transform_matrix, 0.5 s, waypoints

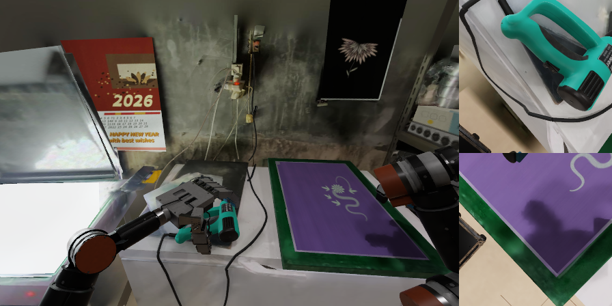R 613 -520 188, -16 39 -91, -10 91 41, 118, tips -101 -40 148, -148 -179 139, -119 -197 137, -91 -216 134. L 543 53 127, 5 -4 -100, 98 -18 6, 145, tips -105 36 147, -157 205 127, -127 223 126, -95 235 127. Base. Head 0 26. Camera 118 0 587, 90 0 -43, 0 -100 1
right matrix: -0.983 -0.098 -0.158 0.613 -0.153 0.908 0.391 -0.520 0.105 0.408 -0.907 0.188; gripper: 0.118; thumb: -0.101 -0.040 0.148; index: -0.148 -0.179 0.139; middle: -0.119 -0.197 0.137; ring: -0.091 -0.216 0.134
left matrix: 0.180 0.982 0.055 0.543 0.983 -0.178 -0.044 0.053 -0.033 0.062 -0.998 0.127; gripper: 0.145; thumb: -0.105 0.036 0.147; index: -0.157 0.205 0.127; middle: -0.127 0.223 0.126; ring: -0.095 0.235 0.127
base: 0.000 0.000 0.000
head: 0.000 0.459

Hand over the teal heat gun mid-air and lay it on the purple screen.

right matrix: -0.983 -0.098 -0.158 0.613 -0.154 0.908 0.391 -0.520 0.105 0.408 -0.907 0.188; gripper: 0.120
left matrix: 0.180 0.982 0.055 0.544 0.983 -0.178 -0.043 0.053 -0.033 0.062 -0.998 0.127; gripper: 0.144; thumb: -0.105 0.035 0.147
base: 0.024 0.007 0.010
